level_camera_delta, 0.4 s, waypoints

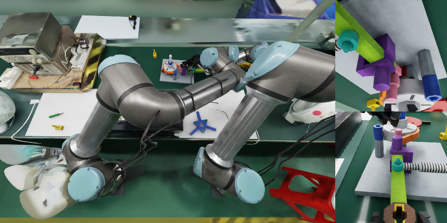R 288 693 596, -84 54 -1, -2 0 100, 45. L 100 629 583, -65 64 41, -54 -1 -84, 20. Camera 753, 0 93 38, 100 0 0

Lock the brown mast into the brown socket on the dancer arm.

R514488501500500500499 L499500500500500499501
